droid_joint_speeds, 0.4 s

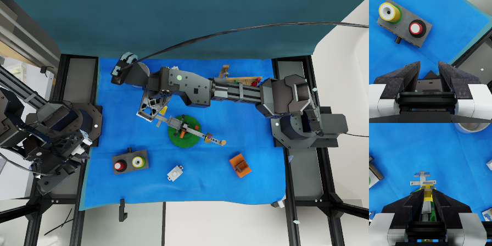R joints -1 40 -58 -9 90 23, 37 114 234, 16 29 -94, 90 -43 2, 11. L joints -47 -42 43 -1 70 2, -156 330 205, -25 -23 -94, -66 75 -1, 28. Camera -167 21 772, 23 -2 -97, 0 -100 2

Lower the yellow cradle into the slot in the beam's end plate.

[0.00, -0.09, 0.38, 0.00, -0.30, 0.01, 0.99, 0.00, 0.00, 0.00, 0.00, 0.00, 0.00, 0.55]
